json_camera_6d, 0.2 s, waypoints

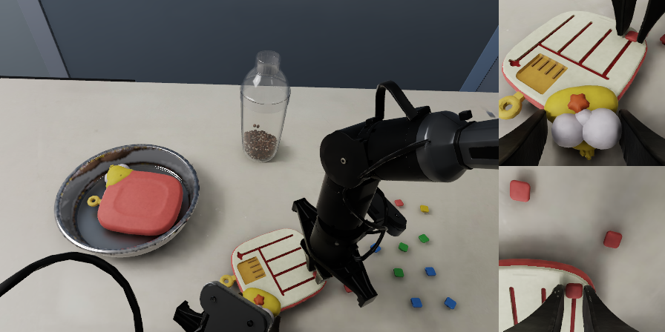R 106 159 506, -6 71 71, 43 66 -62, 13. L 8 208 473, 41 -15 90, 86 41 -32, 56. Camera 509, 4 -68 -73
{"right": {"position": [0.106, 0.159, 0.506], "rotation": [0.900, -0.268, 0.345, 0.433, 0.656, -0.618], "gripper": 0.013}, "left": {"position": [0.008, 0.208, 0.473], "rotation": [0.321, -0.900, -0.294, 0.856, 0.409, -0.317], "gripper": 0.056}}

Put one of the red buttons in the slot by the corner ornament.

{"right": {"position": [0.108, 0.159, 0.506], "rotation": [0.905, -0.261, 0.337, 0.422, 0.656, -0.625], "gripper": 0.000}, "left": {"position": [0.010, 0.209, 0.471], "rotation": [0.321, -0.900, -0.295, 0.855, 0.409, -0.318], "gripper": 0.016}}
